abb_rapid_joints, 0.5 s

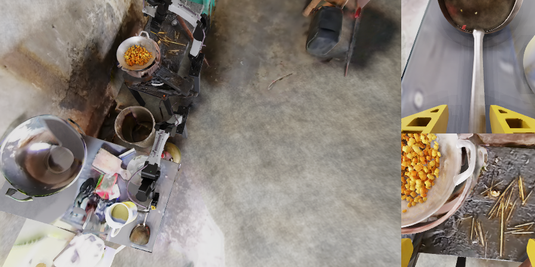R joints -12 78 97 -84 -5 -11, 277 -271 300, 43 0 -90, 1 -100 0, 94. L joints 89 125 128 -45 -3 -3, -7 821 247, -6 73 -68, 100 8 0, 34. Camera -253 660 1458, 6 -24 -97, -97 -24 0
T_ROB_R: MoveAbsJ [-11.8,77.9,96.7,-83.8,-4.9,-11.0], vmax, fine, tool0;
T_ROB_R: g_MoveTo 94.0;
T_ROB_L: MoveAbsJ [89.2,125.5,127.8,-45.3,-3.5,-3.1], vmax, fine, tool0;
T_ROB_L: g_MoveTo 33.8;

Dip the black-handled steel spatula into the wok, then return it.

T_ROB_L: MoveAbsJ [89.2,127.9,128.9,-43.4,-2.0,-1.8], vmax, fine, tool0;
T_ROB_L: g_MoveTo 33.2;
